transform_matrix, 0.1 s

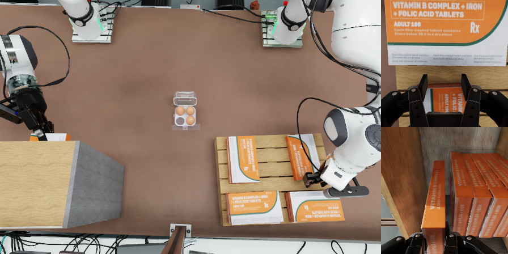R 710 -398 377, 86 52 1, 1 1 -100, 25. L 799 504 159, 25 0 -97, 6 -100 1, 56. Camera 876 35 1040, -32 0 -95, -2 100 0
right matrix: 0.518 0.007 0.855 0.710 -0.855 0.011 0.518 -0.398 -0.006 -1.000 0.012 0.377; gripper: 0.025
left matrix: 0.966 0.062 0.253 0.799 0.063 -0.998 0.005 0.504 0.253 0.011 -0.968 0.159; gripper: 0.056

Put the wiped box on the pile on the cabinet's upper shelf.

right gripper: 0.000
left matrix: 0.966 0.058 0.252 0.799 0.058 -0.998 0.007 0.503 0.252 0.008 -0.968 0.158
